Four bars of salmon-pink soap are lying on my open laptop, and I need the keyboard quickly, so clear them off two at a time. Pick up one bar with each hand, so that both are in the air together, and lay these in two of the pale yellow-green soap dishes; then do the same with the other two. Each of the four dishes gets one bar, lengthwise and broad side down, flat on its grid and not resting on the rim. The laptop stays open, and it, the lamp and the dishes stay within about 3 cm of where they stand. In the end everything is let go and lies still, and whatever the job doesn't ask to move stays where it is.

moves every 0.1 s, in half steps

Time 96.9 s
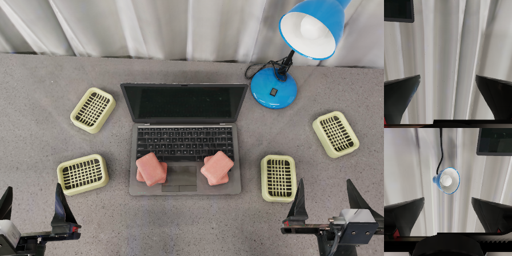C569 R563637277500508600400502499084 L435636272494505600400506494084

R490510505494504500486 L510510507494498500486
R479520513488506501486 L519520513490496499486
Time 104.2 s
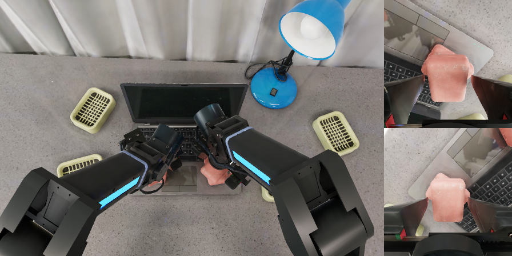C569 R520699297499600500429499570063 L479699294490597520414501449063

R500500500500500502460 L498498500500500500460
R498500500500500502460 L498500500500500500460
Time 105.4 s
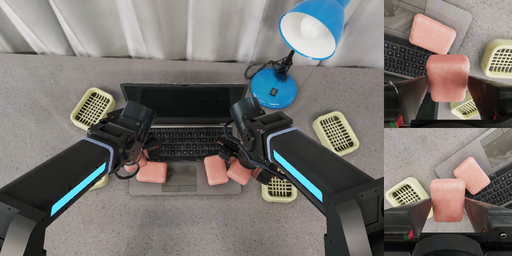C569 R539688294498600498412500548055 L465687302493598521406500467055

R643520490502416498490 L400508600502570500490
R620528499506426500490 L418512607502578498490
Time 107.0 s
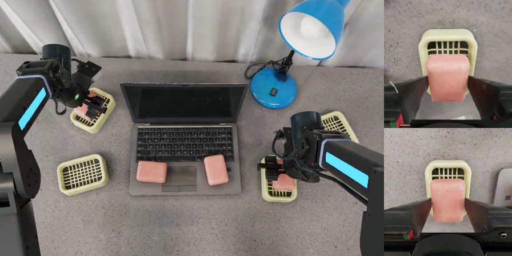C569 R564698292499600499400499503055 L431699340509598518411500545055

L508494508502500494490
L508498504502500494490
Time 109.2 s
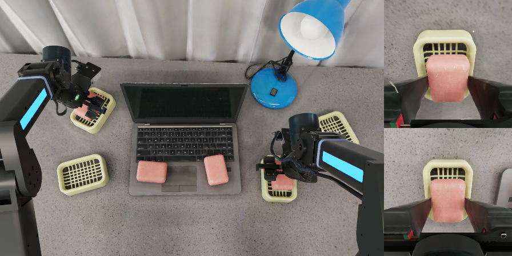C569 R564702292499600499400499503055 L430703340509598518410500544055

R500522498 L508518508502500494490
R500518498 L507512510504500494490
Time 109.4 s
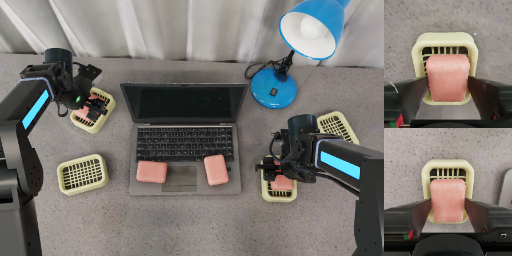C569 R564704292499600499400499503055 L430704340509598517410500544055

R500512496 L507504510504502494490
R500506496 L508502508504500494490
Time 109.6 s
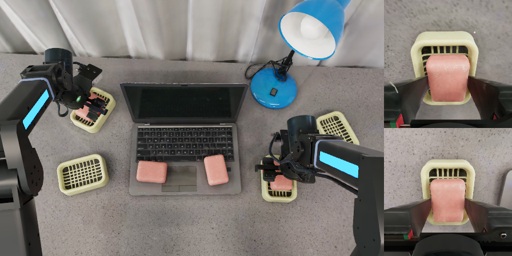C569 R564705292499600499400499503055 L430705341509598518411500545055

R500504496 L508502506502500494490
R500504496 L508502506502500494490
R500502496 L508500504502500494490
R500502496 L508502504502500494490
R500502496 L508502504502500494490
R500502496 L508500504502500494490
R500502496 L508500504502500494490
R500502496 L508500504502500494490
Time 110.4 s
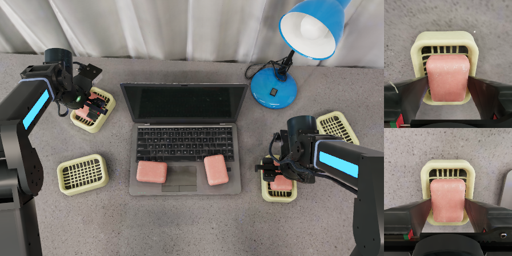C569 R564705292499600499400499504055 L431705341509598519411500545055

R500502496 L508502504502500494490
L508502504502500494490
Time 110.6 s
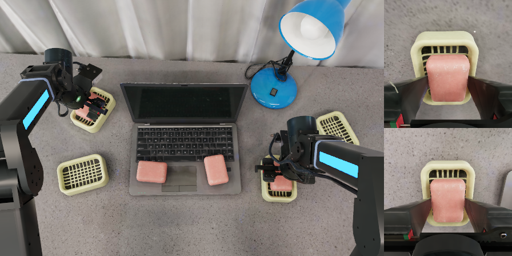C569 R564705292499600499400499504055 L431705341509598519411500545055

L508500504502500494490
L508500504
L508500504
L508500504
L508500504
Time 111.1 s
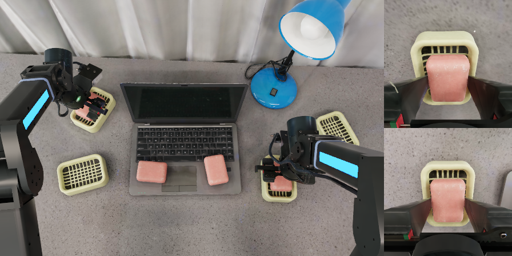C569 R564705292499600499400499504055 L431705341509598519411500545055

L508502504
L506500504
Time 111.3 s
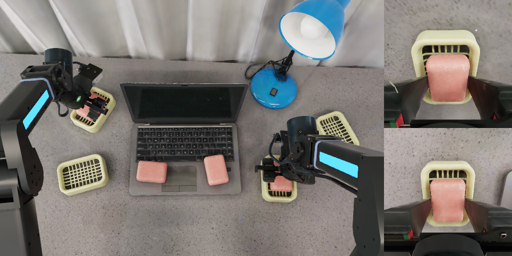C569 R564705292499600499400499504055 L431705341510598519411501545055

L504500502
hold
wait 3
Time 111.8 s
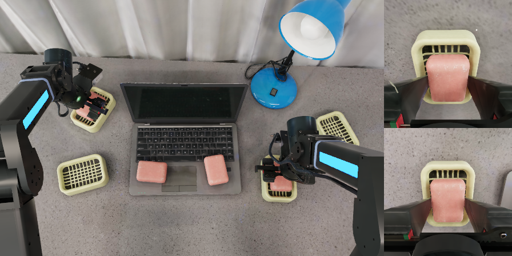C569 R564705292499600499400499504055 L431705342511597519411501545055

R500500500500502500514 L502500502500500498514
R500500500500502500506 L502500500500500498506
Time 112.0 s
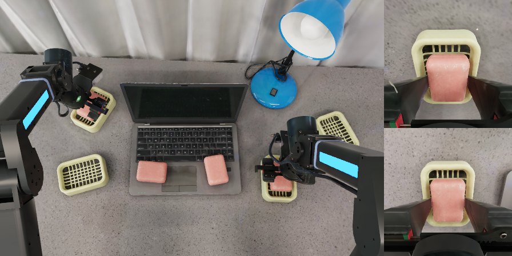C569 R564705292499600499400499504059 L431705342511597520411501545059

hold
hold
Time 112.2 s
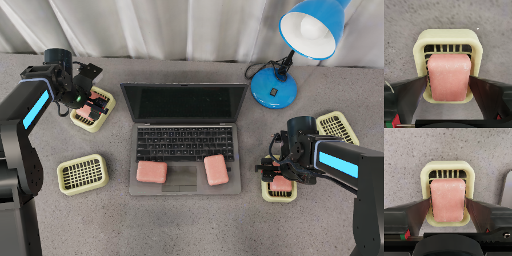C569 R564705292499600499400499505062 L432705342512597520411502545061

hold
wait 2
R500484500 L498486500
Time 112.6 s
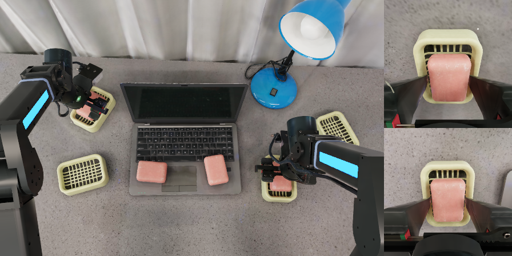C569 R564705292499600499400499505061 L431705342512597520411502545061

R500470500 L500472500
R482444501500496500500 L505446490498488502500
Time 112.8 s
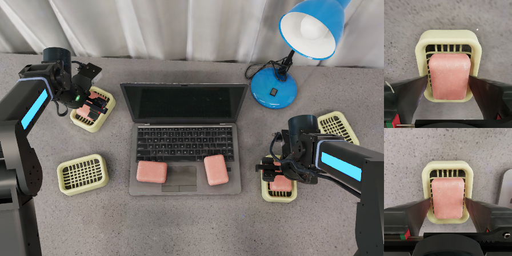C569 R563701292499600499400499505061 L431702341512597519410502544061

R464428504500494500500 L509424481498478502500
R415444507500486500500 L525440449494456504500
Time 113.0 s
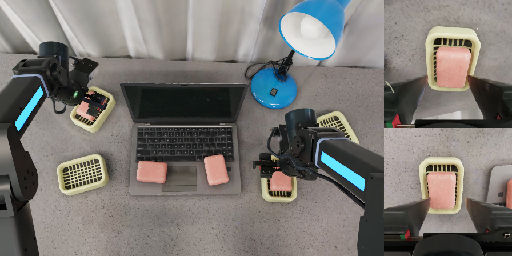C569 R558695293499600500400499501061 L433695338510598519407502536061

R379466507498482500500 L537464424492438504500
R361488506498478500500 L539486418492428504500
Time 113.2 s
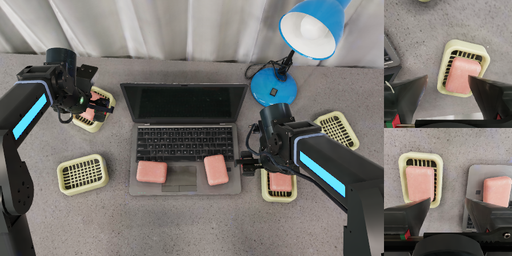C569 R545692294499600500400499493061 L437692330506598517402503517061

R363498508498480500500 L534492428494424502500
R381506507498484500500 L532494438494422502500
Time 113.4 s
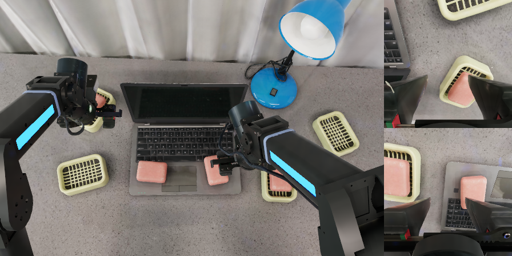C569 R532692295498600500401498486061 L442692322502599514400503494061

R397508508498488500500 L532496440494420502500
R436516504498494498500 L537496442494420500500
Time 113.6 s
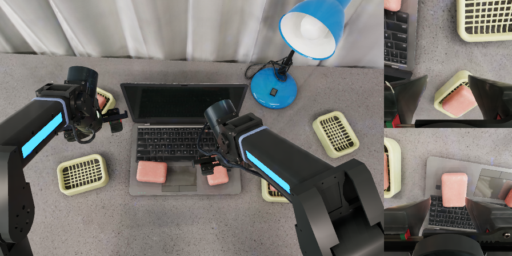C569 R523694296498600499402498481061 L446692316499599512405503470061

R466520502 L539496444494422500500
R490514501 L543496446494422500500
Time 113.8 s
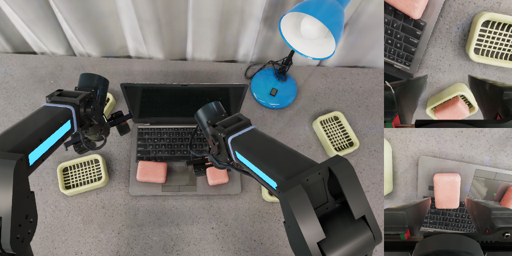C569 R520695295498600498402498481061 L449692312499600510412503453061

R498504504 L547498447492422500500
R500500506 L555498451492420498500
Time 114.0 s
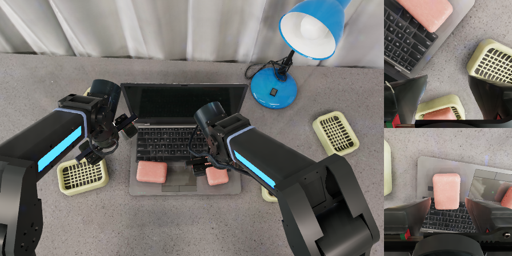C569 R520696295499600498402498482061 L456692306498600505429502429061

R500500504 L559498453494420498500
R502500504 L569498456494422496500
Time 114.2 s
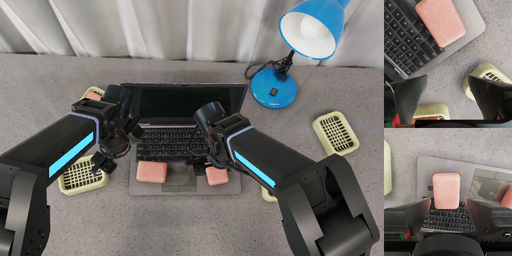C569 R520696296498600498402498482061 L463692302499600503448502415061

L575498458494422496500
L572502460496432496500
